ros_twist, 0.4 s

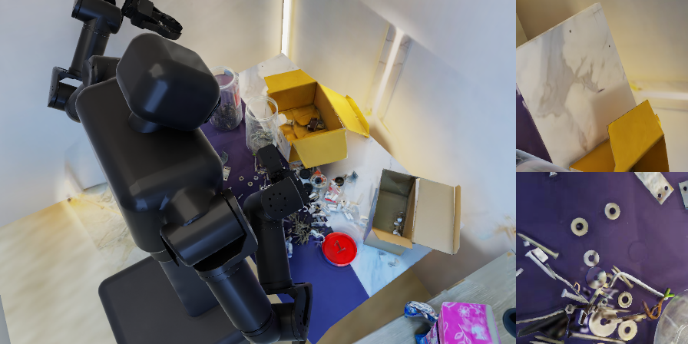R 266 -23 38, 1 50 -86, 100 -2 0, 27. L 261 539 247, 69 -42 -59, -49 -87 3, 26. Camera -70 -553 1097, 27 48 -83, 86 -51 -1

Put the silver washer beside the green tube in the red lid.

right_twist: {linear: {x: -0.008, y: 0.001, z: -0.034}, angular: {x: 0.00, y: -0.01, z: 0.00}}
right_gripper: {position: 0.026}
left_twist: {linear: {x: 0.000, y: 0.000, z: 0.000}, angular: {x: 0.00, y: 0.00, z: 0.00}}
left_gripper: {position: 0.026}
